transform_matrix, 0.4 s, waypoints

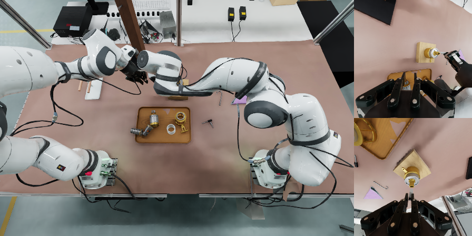R 508 21 201, 41 -40 -82, 68 73 -1, 11. L 446 221 225, 0 -40 -91, 1 -91 40, 28. Camera -53 17 935, 35 1 -94, -1 -100 -1
right matrix: -0.605 0.683 0.410 0.508 0.556 0.730 -0.396 0.021 -0.570 -0.012 -0.822 0.201; gripper: 0.011
left matrix: 1.000 0.011 0.004 0.446 0.012 -0.915 -0.404 0.221 -0.001 0.404 -0.915 0.225; gripper: 0.028

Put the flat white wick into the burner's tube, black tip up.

right matrix: -0.621 0.678 0.393 0.508 0.547 0.734 -0.402 0.024 -0.562 -0.035 -0.827 0.197; gripper: 0.000
left matrix: 1.000 0.012 0.004 0.446 0.013 -0.915 -0.403 0.221 -0.001 0.403 -0.915 0.225
